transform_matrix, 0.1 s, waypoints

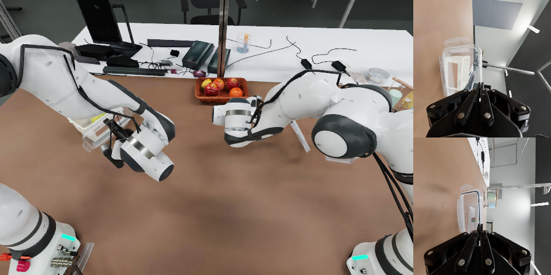R 535 -318 135, 18 -96 -23, 5 -22 97, 2. L 398 426 222, 62 79 -1, -12 11 99, 3. Camera -177 -4 857, 64 5 -77, 7 -100 0
right matrix: 0.982 0.054 0.181 0.535 0.189 -0.220 -0.957 -0.318 -0.012 0.974 -0.226 0.135; gripper: 0.002
left matrix: -0.777 -0.119 0.618 0.398 0.608 0.113 0.786 0.426 -0.163 0.986 -0.015 0.222; gripper: 0.003

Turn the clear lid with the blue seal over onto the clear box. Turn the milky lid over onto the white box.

right matrix: 0.985 0.073 0.156 0.532 0.172 -0.404 -0.898 -0.279 -0.002 0.912 -0.411 0.101; gripper: 0.000
left matrix: -0.777 -0.047 0.627 0.388 0.628 -0.009 0.778 0.413 -0.030 0.999 0.037 0.172; gripper: 0.000
